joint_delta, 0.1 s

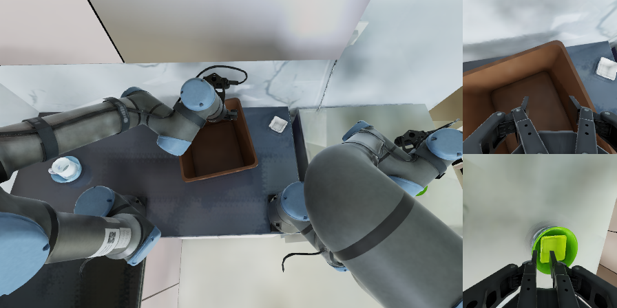R joints -141 -77 -143 -32 81 -60, 105 -708 116, 7 -33 -94, 12 -93 34, 20. L joints -128 -84 -129 -34 98 -28, 318 -66 181, 38 -14 -91, -18 -98 7, 61. Camera -143 -106 890, 40 1 -91, -2 -100 -2

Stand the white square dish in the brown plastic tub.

R488486485526487482495 L417409614403514453491
